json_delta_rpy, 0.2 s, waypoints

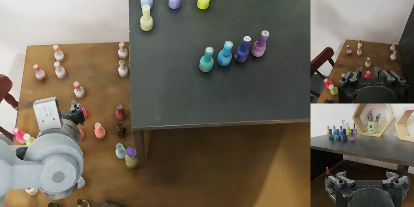R 297 -469 299, 89 36 -28, 38 -93 1, 102. L 497 185 226, 73 13 -67, 18 -98 0, 33. Camera 92 -15 986, 46 -2 -89, -5 -100 0

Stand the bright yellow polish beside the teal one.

{"left": {"position": {"x": 3.6, "y": 33.2, "z": -53.9}, "rotation": {"roll": 0.1, "pitch": 0.4, "yaw": 7.2}}}
